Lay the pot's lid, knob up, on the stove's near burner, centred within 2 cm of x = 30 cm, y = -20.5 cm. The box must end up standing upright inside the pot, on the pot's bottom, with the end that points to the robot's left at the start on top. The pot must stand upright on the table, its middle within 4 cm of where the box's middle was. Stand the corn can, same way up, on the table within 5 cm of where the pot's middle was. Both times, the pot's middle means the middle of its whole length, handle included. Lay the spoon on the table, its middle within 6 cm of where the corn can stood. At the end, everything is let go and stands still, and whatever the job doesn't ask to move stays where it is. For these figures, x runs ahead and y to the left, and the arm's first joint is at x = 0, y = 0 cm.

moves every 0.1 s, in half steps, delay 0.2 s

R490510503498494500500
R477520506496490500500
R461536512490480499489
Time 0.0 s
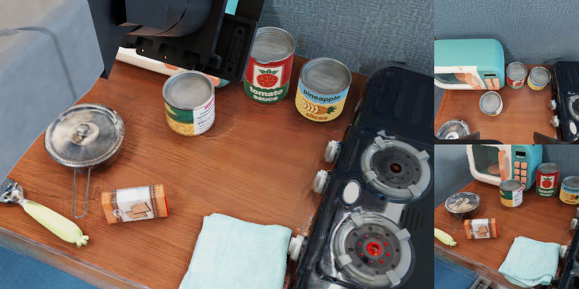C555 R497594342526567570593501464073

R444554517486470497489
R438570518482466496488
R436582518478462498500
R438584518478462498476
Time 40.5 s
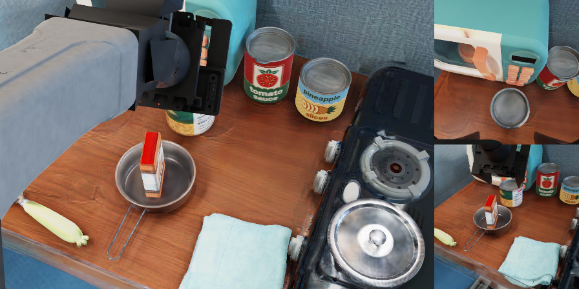C555 R489626355513573567598499482074

R503498510
R503500506
R503500506
R503500506
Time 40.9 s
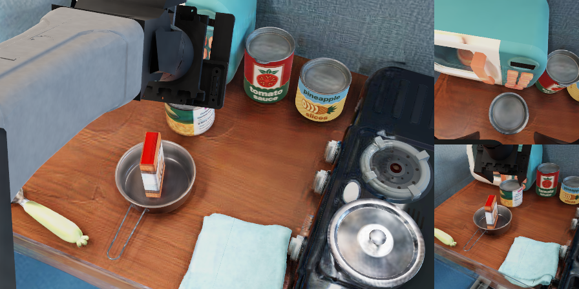C555 R489626357513573567598499482074

R503500506
R502500504
hold
hold
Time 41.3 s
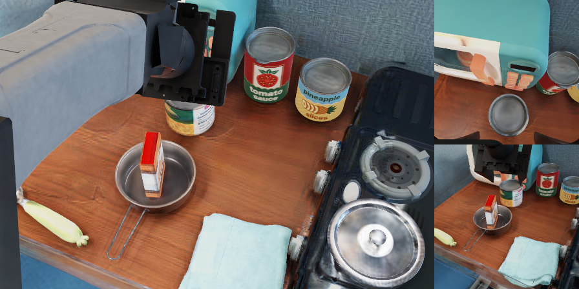C555 R490626358513574566598499483074

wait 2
R502510502
R504522502
R506540505
R507552509
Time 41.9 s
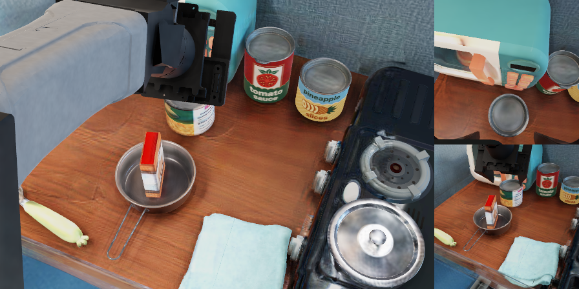C555 R490627357513575565598499483074

R507556515
R506550521
R506534525
R505520527508500499500
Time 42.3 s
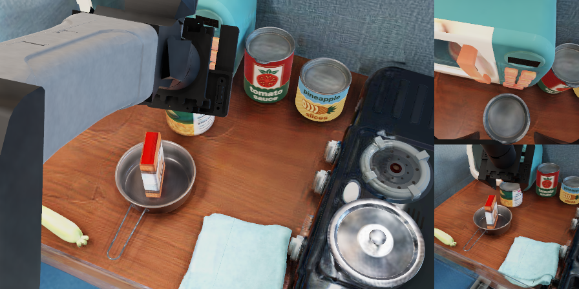C555 R491635359512576564598499482074

R503510526508500499500
R503506526506500499500
R503504526
R504498524506500501500
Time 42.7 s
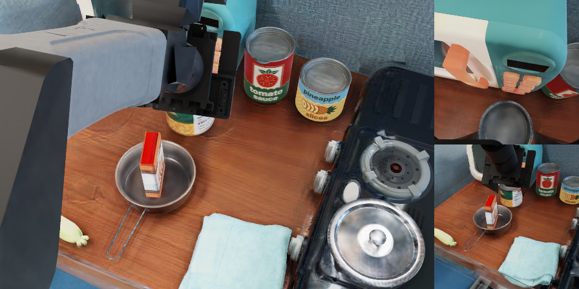C555 R492638361512576564598499482074

R503492526508500499500
R501492526508500499500
R502494524506500499500
R500494520506500499500
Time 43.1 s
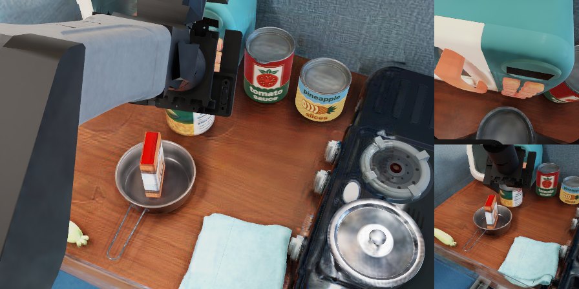C555 R492639364512576564598499483074

R499494514
R499494512
R499494510
R499494510
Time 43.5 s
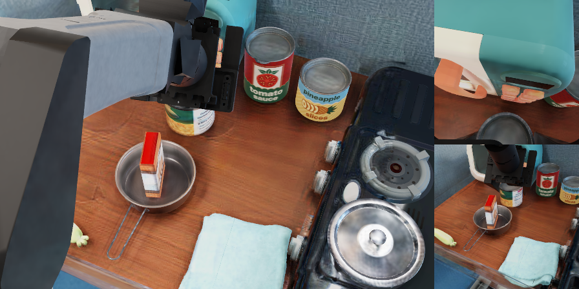C555 R492639365512576564598499483074

R501496508
R499498506
hold
hold
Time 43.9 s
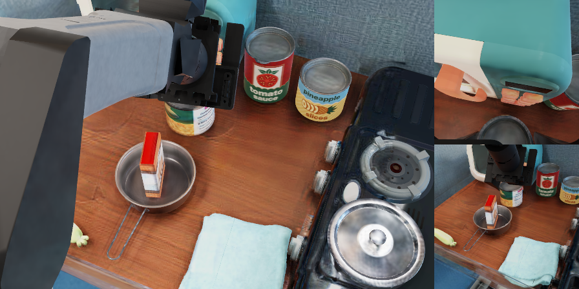C555 R493638366513574566598499482074

hold
R500504496
R498504496
R498504496
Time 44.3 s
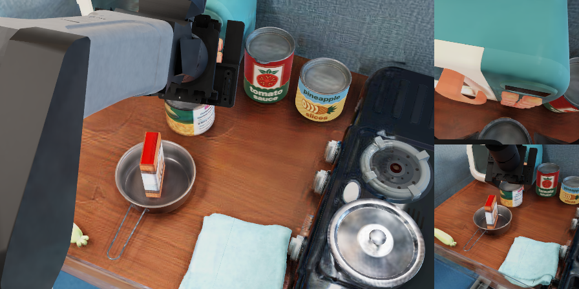C555 R493637367513573567598499482074

R498504496
R498504496
R498504496
R498504496498500502460
R498504496498500502460
R498504496498500502460
R500504496498500502460
R500504496498500502460
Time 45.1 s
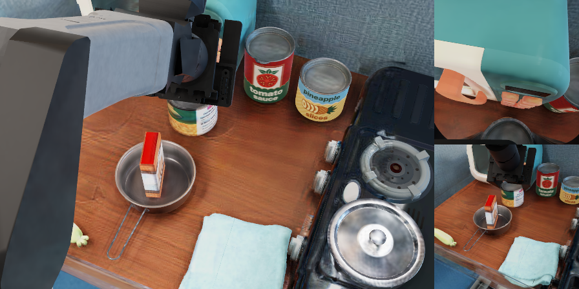C555 R493637367513573567598499482064

R498504496
R494488497498496500490
R490472497498492500490
R473458487496478502490
R454444481496464502490
R436436476500450500490
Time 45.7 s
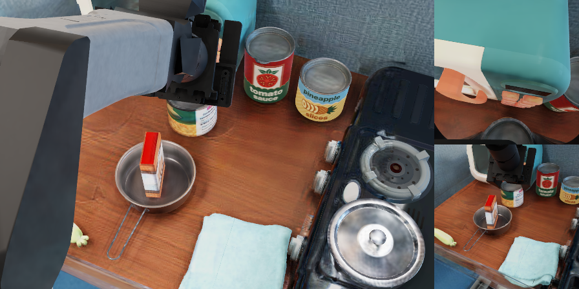C555 R492637366511575565599499484064

R426430479504442498490
R422430480508440499490
R420436480510440499490
R420442480512440499490
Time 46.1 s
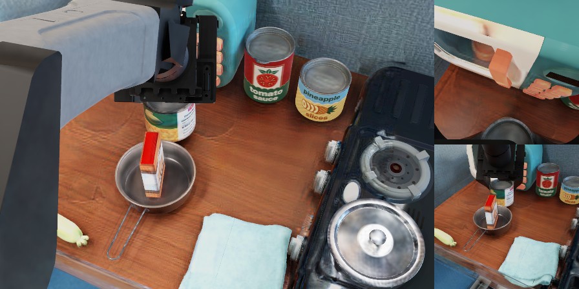C555 R482633361495578563600502506063

R418446480514440497490
R420460480514446497490
R420474480514450497490
R434502479512460497490
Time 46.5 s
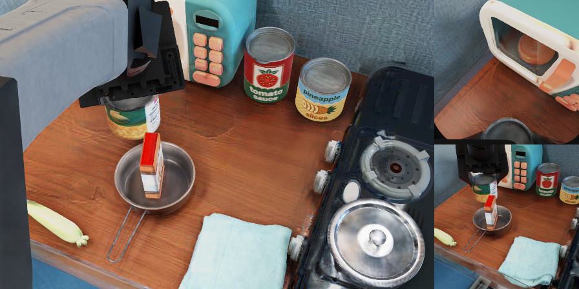C555 R470627358477576561594502533063

R447518483510470497490
R467516493512480497490
R480504504516488498490
R486494515518492498490
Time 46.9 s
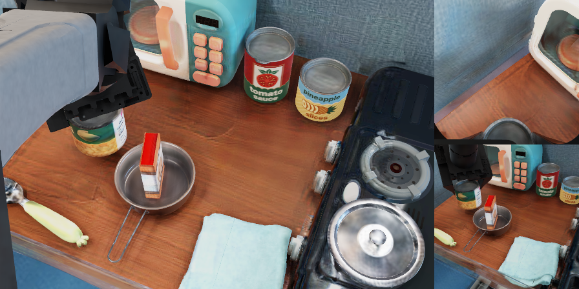C555 R461633352467577555588504547063

R488492517518492498490
R490490517516494498490
R492488515516494498490
R493490513514494497490
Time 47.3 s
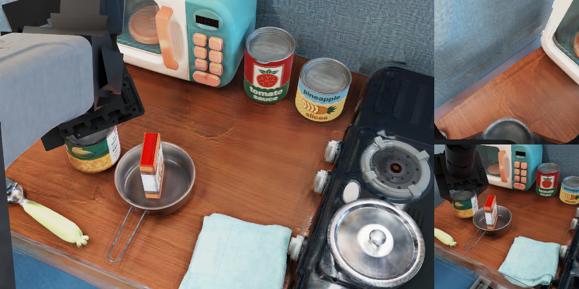C555 R459637351466576555587503549063

R493492509512494499490
R491498505508494499490
R492500501506496499490
R494498499506496499490
